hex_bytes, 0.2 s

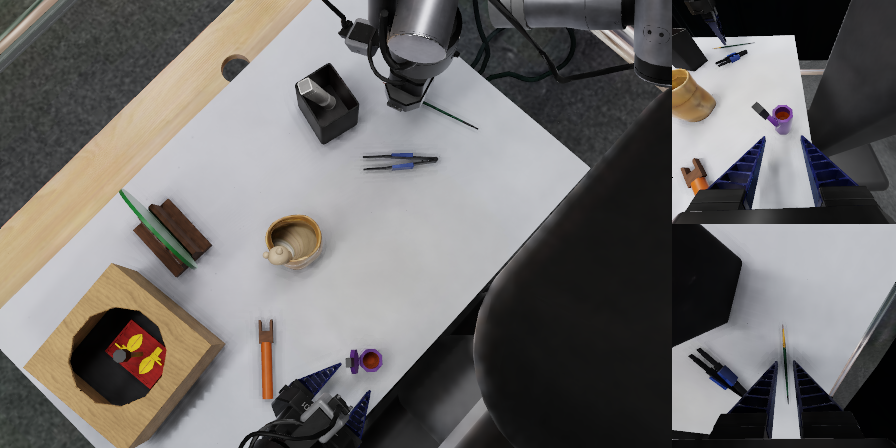R 120 973 362, 0 100 1, 47 0 89, 24. L 21 951 -64, 57 54 62, 73 0 -68, 53. Camera 995, 0 99 16, 100 0 0

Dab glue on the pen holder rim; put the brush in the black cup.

7B580070680393B806C3D800800800800800800797
